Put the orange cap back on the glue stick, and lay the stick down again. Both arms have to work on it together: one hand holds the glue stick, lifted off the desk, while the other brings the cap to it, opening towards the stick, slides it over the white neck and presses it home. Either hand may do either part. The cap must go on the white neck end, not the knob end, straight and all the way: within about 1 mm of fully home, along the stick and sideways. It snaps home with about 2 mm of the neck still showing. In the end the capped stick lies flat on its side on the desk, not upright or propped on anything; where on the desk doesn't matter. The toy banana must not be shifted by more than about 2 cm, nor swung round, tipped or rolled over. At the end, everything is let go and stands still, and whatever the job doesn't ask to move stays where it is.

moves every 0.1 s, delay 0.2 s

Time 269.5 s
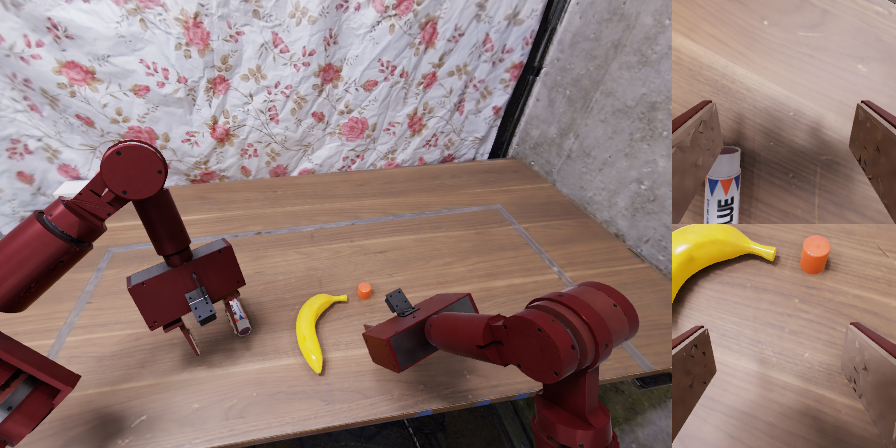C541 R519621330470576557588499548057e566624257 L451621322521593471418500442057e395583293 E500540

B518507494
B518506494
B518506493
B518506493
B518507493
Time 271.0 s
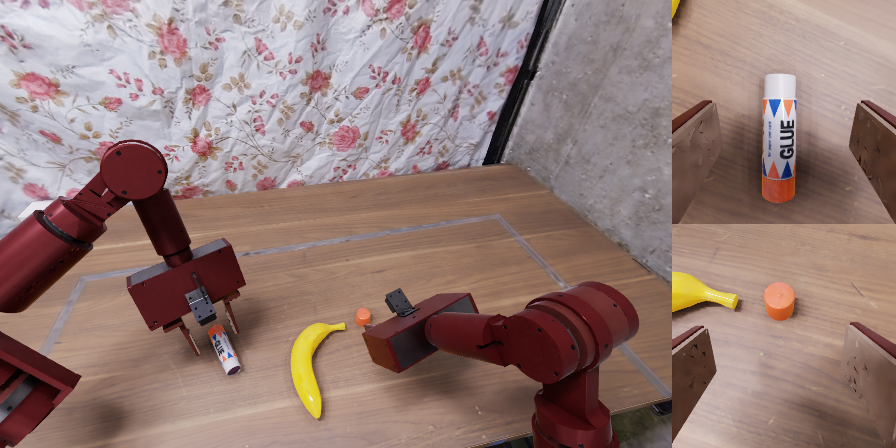C540 R517620327470576557588499548057e565623254 L449620320521593471418500442057e393582291 E500540

hold
R496507507500499500486 L500507501
R492514513500499500486 L500515502
R491518516500499500495 L501519502500501500500
R490520518 L501519501
R491519516 L501518500
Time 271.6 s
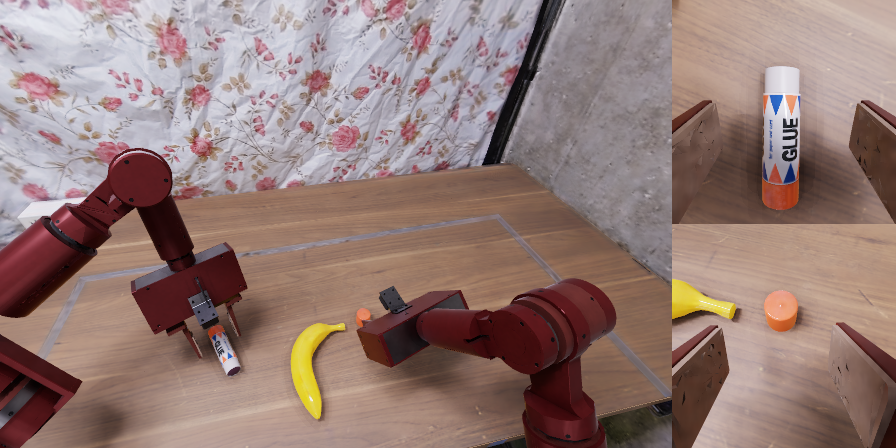C540 R516622330469576557587499549045e565623254 L449623320521593471418500442057e393583290 E500540

R492516514 L501517500
R494513511 L501514500
R495511509 L500512499
R496508507 L500509499
R497506505 L501507500
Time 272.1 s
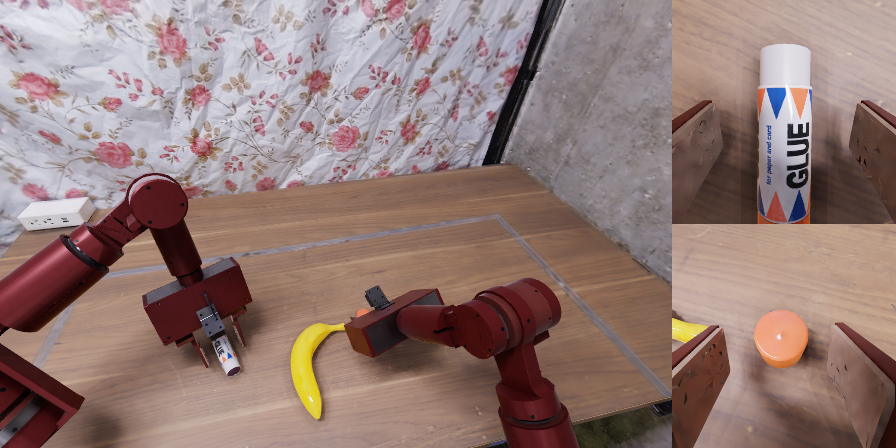C540 R511632339469576556587499549044e565624254 L449633321521593471418500443057e394588288 E500540

R497505504 L501507500
R498505504 L500506499
R499503502 L500503499
hold
hold
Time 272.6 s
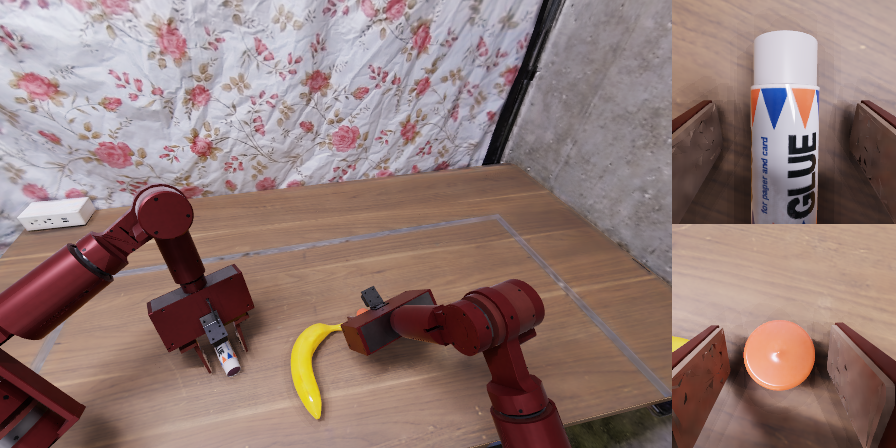C540 R510635341469577556587499549044e565624254 L450636320521593471418500443057e394590287 E500540

hold
R500500500500500500460 L500500500500501500460
R500500500500500500460 L500500500500501500460
R500500500500500500475 L500500500500500500469
R500500500500500500475 L500500500500500500475
R500500500500500500475 L500500500500500500475
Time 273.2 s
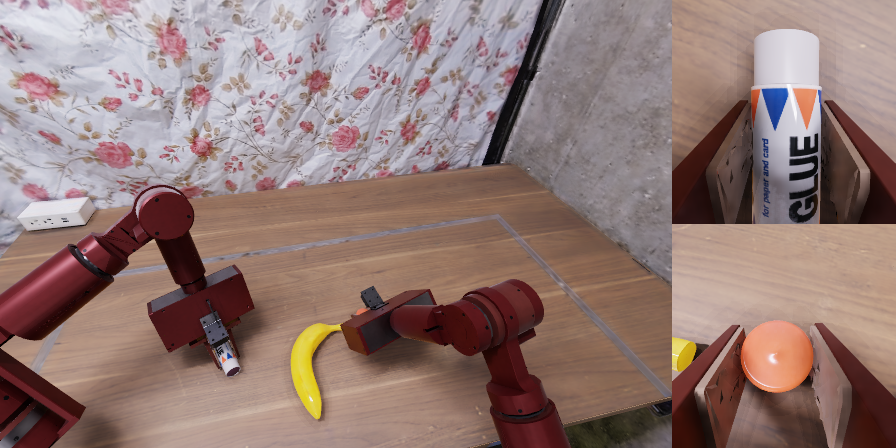C540 R510635341469576556587499549026e565623254 L450636320520593471418500443026e394589288 E500540

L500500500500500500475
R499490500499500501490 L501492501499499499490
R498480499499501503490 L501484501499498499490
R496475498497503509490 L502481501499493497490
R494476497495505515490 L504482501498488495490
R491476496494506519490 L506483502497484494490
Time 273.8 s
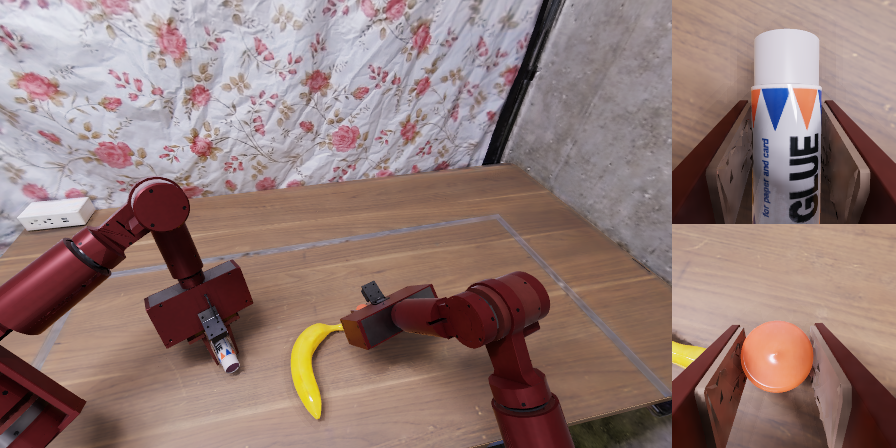C540 R510632341468576556587501549026e564622255 L450633320521593470419500442026e394588288 E500540

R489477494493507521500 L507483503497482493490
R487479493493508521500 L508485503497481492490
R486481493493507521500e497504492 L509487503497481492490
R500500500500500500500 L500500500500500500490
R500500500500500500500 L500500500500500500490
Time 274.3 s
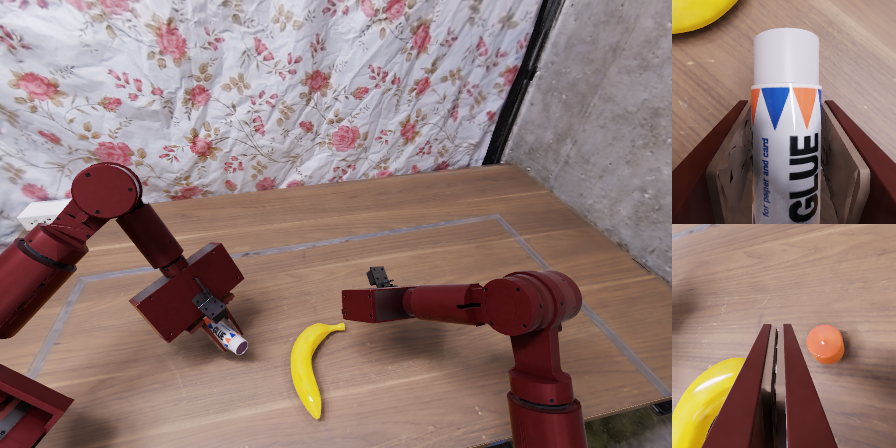C540 R505619339449568553586536536000e558621253 L453624322540588475440505420026e389591287 E500540

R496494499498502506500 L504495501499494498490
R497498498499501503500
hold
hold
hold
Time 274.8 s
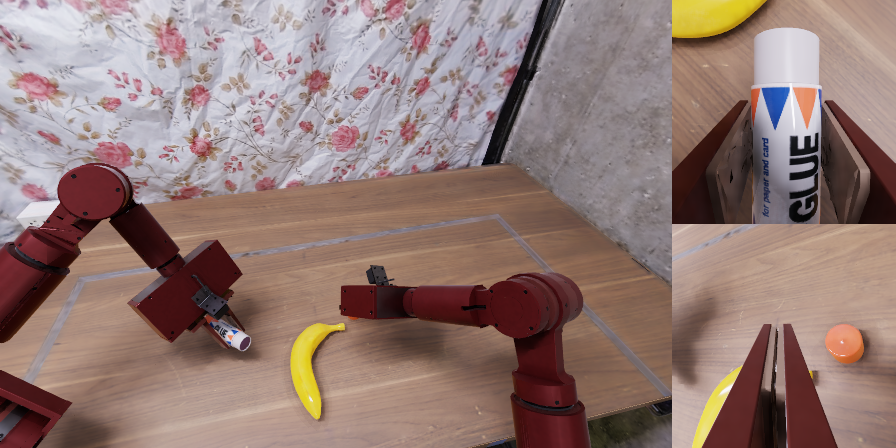C540 R503617338445565553583545532000e559621252 L455622322545587477446506416026e388592286 E500540

hold
R504502494501503495540
R508504488501506489540
R507511492501508484522
R506516500502509482500e499497506
R504518507503511480500e496493510
R503519512503512478500
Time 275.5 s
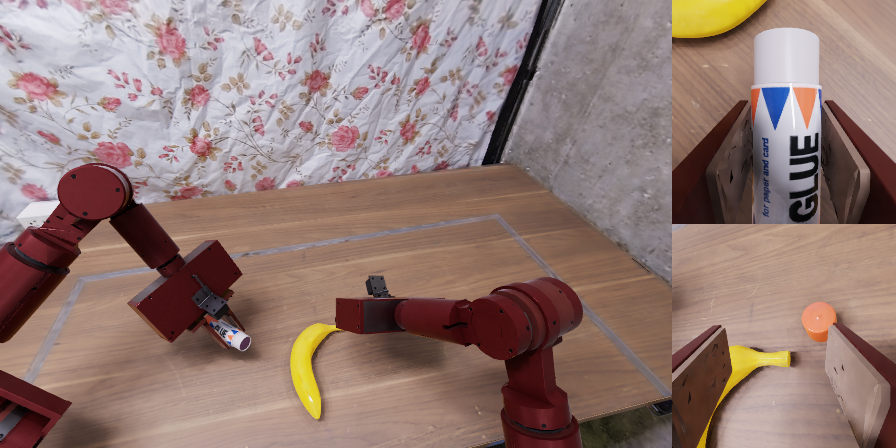C540 R505620335459571557591532525042e558621251 L455622322545587477446506416026e388592286 E500540

R500518514502508483500
R499517515502505489500
R499514513501503495500
R498511510
R499509508
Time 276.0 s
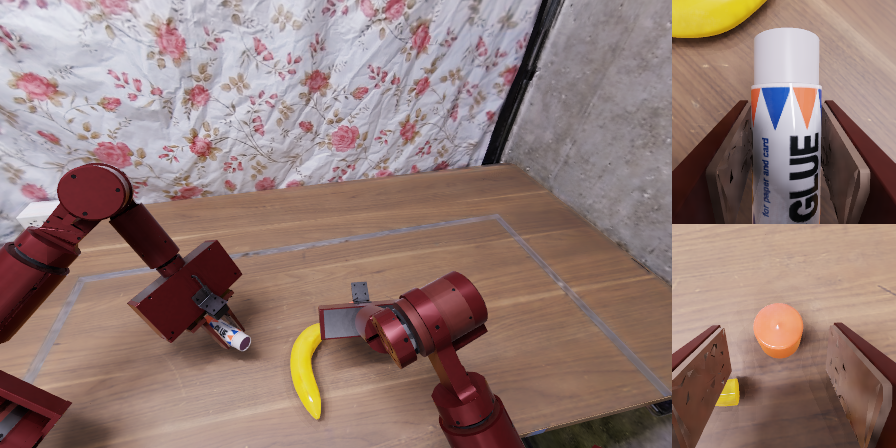C540 R506631341494577564600500509043e554617256 L455622322545587477446506416026e388592286 E500540

R499508506
R500506505
R500505505
R500503503
Re496500497
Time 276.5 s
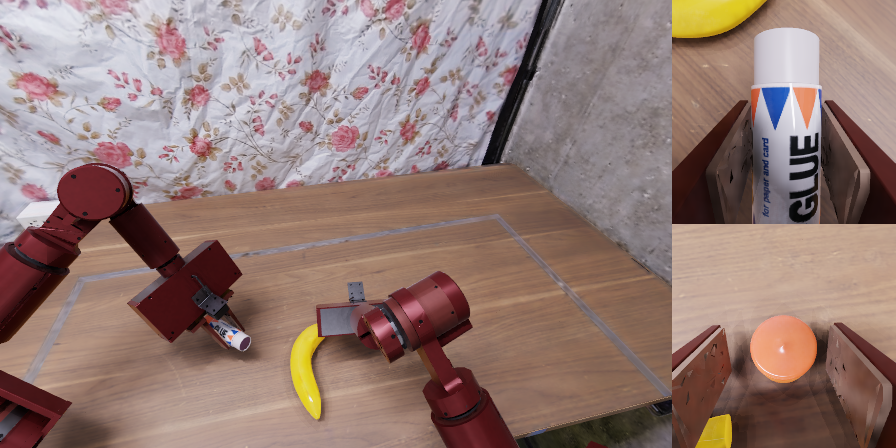C540 R505635345494576564600500509043e554617256 L455622322545587477446506416026e388592286 E500540

Re496500497
hold
hold
hold
R500500500500500500460
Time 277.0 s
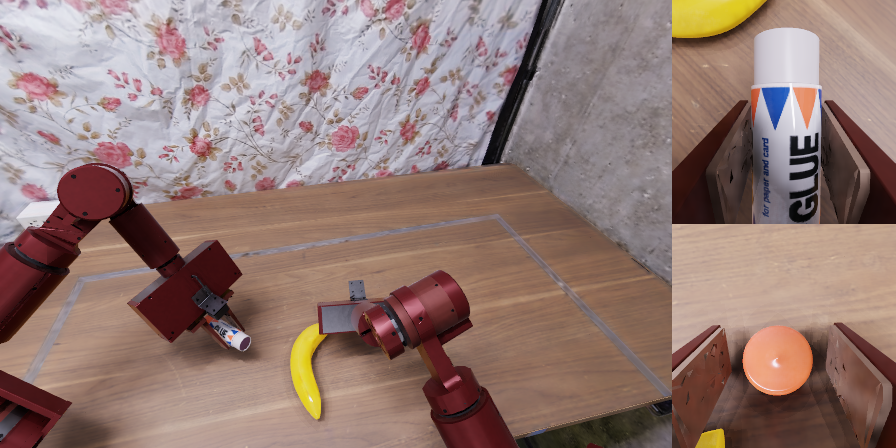C540 R506635346495576565600500509043e554617256 L455622322545587477446506416026e388592286 E500540

R500500500500500500460
R500500500500500500475
R500500500500500500475
R500500500500500500475
R499489499500500502490 L501496501
R498479499500500504490 L501492501500498499490
R495475498499500511490 L503491502499495498490
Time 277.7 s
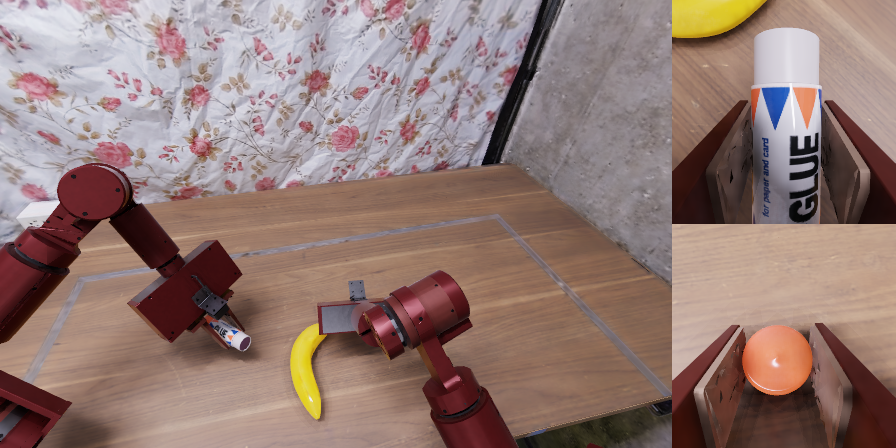C540 R506634345494576564600500509026e553617256 L455622322545586477446506416026e388592286 E500540

R493473496498500518490 L505492503498492497490
R491474493497500523490 L507493504498490496490
R489476492497499525490 L507493504498489495490
R487479491497500526490 L508495504498487495490
R486481490497500526490 L509496505498485494490
